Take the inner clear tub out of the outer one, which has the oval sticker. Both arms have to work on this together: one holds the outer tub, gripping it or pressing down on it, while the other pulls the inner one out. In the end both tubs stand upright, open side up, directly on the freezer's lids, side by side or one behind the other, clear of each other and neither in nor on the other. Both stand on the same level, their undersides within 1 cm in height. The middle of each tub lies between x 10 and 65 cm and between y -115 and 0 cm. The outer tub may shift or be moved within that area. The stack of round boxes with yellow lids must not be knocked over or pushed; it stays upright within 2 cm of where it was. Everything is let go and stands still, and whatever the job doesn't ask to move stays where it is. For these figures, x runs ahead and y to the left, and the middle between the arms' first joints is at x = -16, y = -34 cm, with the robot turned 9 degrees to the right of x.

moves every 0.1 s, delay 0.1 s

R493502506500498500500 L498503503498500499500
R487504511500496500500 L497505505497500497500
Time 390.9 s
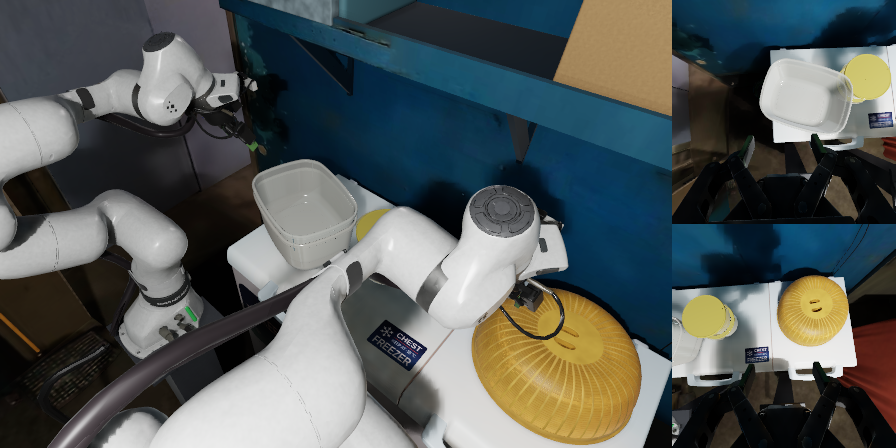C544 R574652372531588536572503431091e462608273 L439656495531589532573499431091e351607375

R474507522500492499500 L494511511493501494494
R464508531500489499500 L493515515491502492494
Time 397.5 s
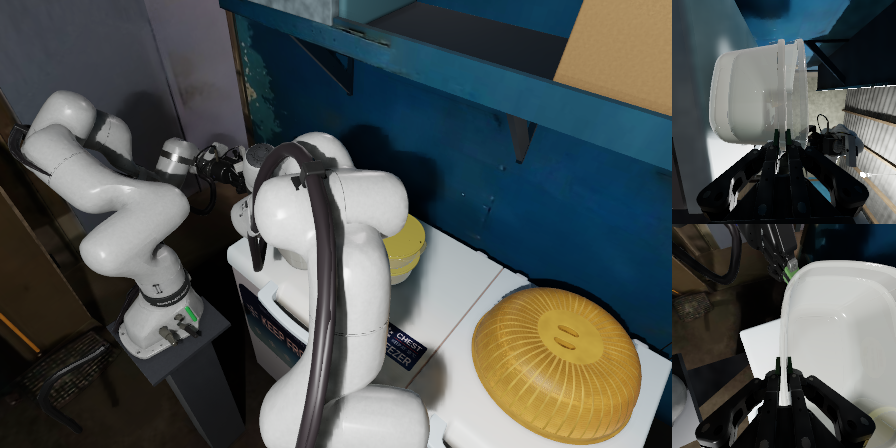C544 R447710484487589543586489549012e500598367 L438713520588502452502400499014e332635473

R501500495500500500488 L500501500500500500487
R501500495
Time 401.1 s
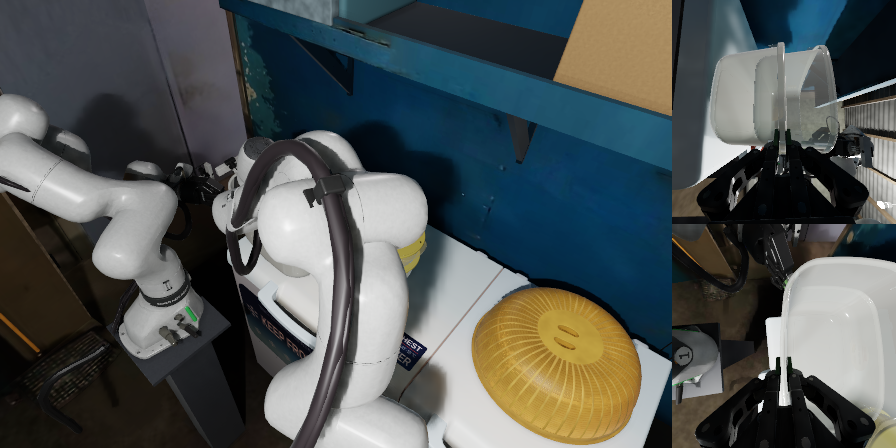C544 R441697468477590537572490569012e503589352 L423713503597502477502400500013e322624446

R502451507502497499490
R501453508502497500490
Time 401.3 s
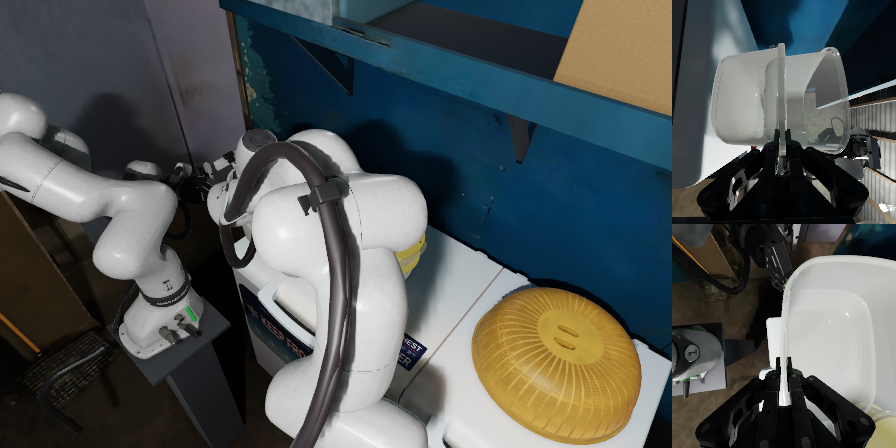C544 R441691467477590537571490569012e502587348 L423713503598503478503400500013e322623445

R501455509502497500490 L500500498
R501457510502497500490 L500500498
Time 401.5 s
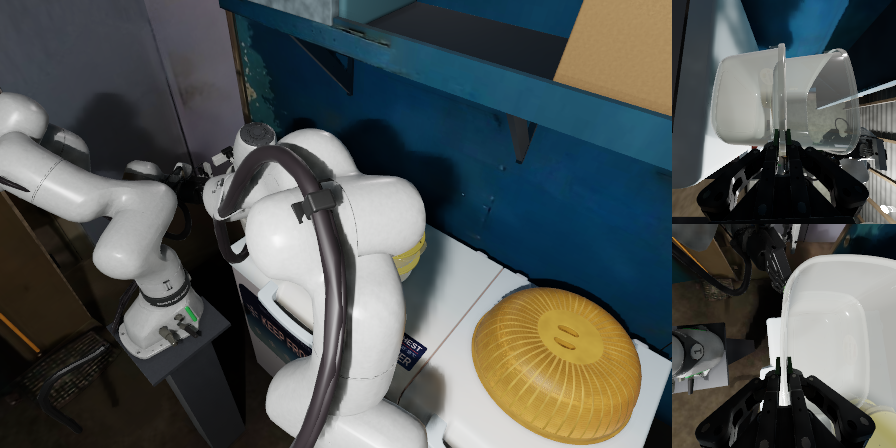C544 R441688467477590537571490569012e501586346 L423713503598503479503400499013e322622445

R500461511502497501490 L500500498
R500464512502497501490 L500500497
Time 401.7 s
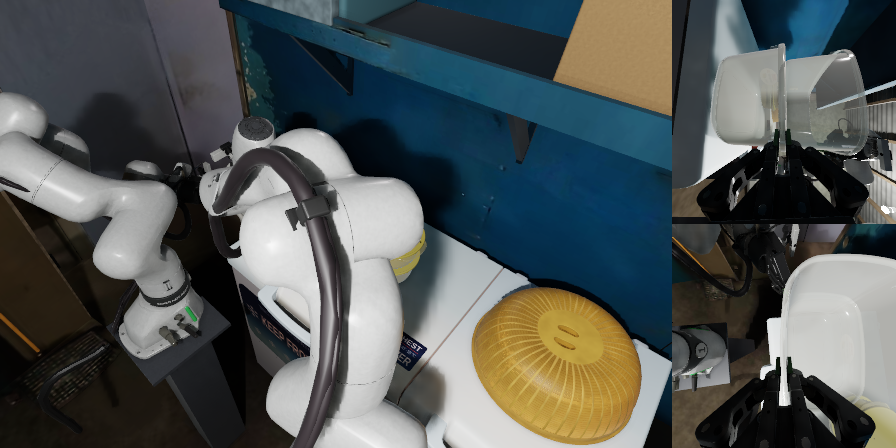C544 R441684466478590536571490569012e500585343 L423713503598503479503400499013e322622445

R500466513502497501490 L500500497
R500467514502497501490 L500500497
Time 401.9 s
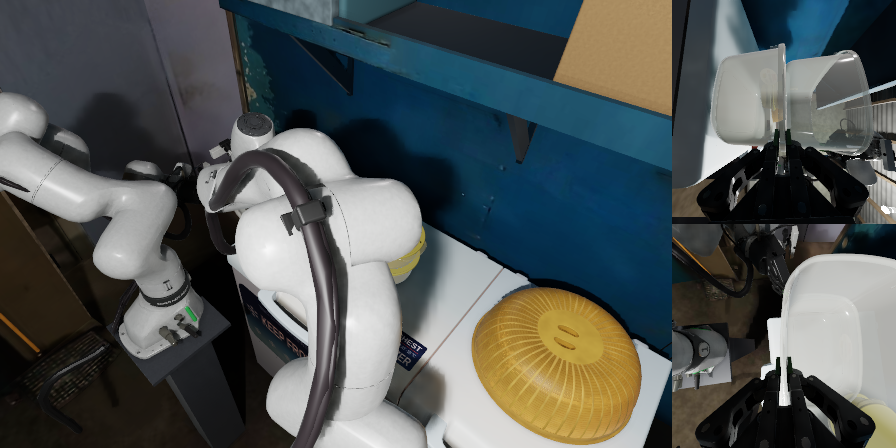C544 R442683466478591536572490569012e499585342 L423713503598503479503400499013e322622445

R499466514503497502490 L501500497
R498466514503497502490 L501500497
